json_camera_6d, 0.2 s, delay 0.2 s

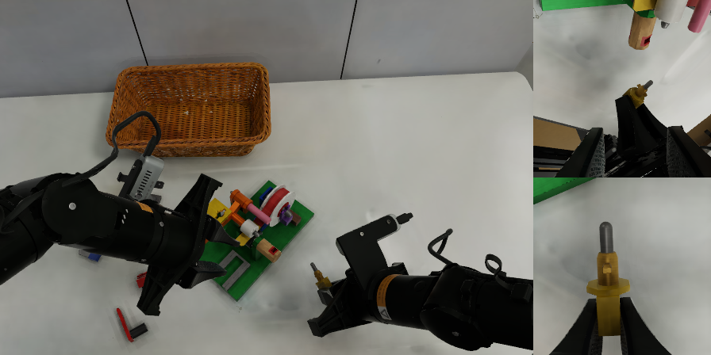R 92 169 616, -45 19 87, 81 -34 49, 9. L -57 96 527, 56 31 77, 44 -90 4, 33. Camera 684, 0 -52 -85
{"right": {"position": [0.092, 0.169, 0.616], "rotation": [-0.390, -0.921, 0.002, 0.805, -0.340, 0.486], "gripper": 0.009}, "left": {"position": [-0.057, 0.096, 0.527], "rotation": [-0.702, -0.309, 0.642, 0.435, -0.899, 0.042], "gripper": 0.033}}

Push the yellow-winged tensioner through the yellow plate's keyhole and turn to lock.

{"right": {"position": [0.051, 0.153, 0.605], "rotation": [-0.529, -0.788, -0.315, 0.613, -0.612, 0.500], "gripper": 0.000}, "left": {"position": [-0.050, 0.100, 0.539], "rotation": [-0.727, -0.115, 0.677, 0.346, -0.913, 0.217], "gripper": 0.034}}
